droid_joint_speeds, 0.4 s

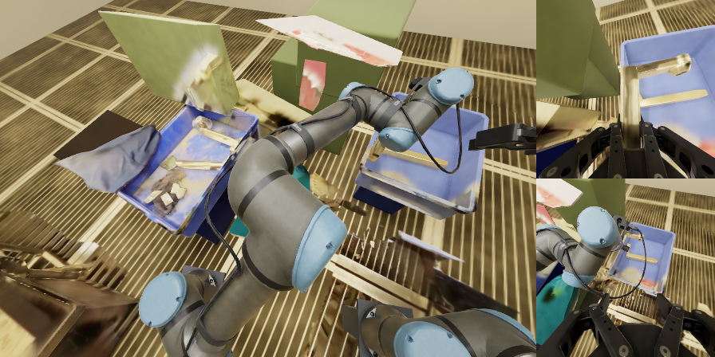R joints -73 -54 -110 -78 82 16, 376 -367 437, 49 -1 -87, -1 -100 0, 87. L joints -129 -138 -51 -55 106 -11, 662 -312 202, 50 -6 -86, -38 -91 -16, 30. Camera 78 2 767, 47 16 -87, 17 -98 -9

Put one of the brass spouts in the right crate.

[0.00, 0.00, 0.00, 0.00, 0.00, 0.00, 0.00, -0.08, -0.25, 0.30, 0.05, 0.12, 0.01, 1.00]
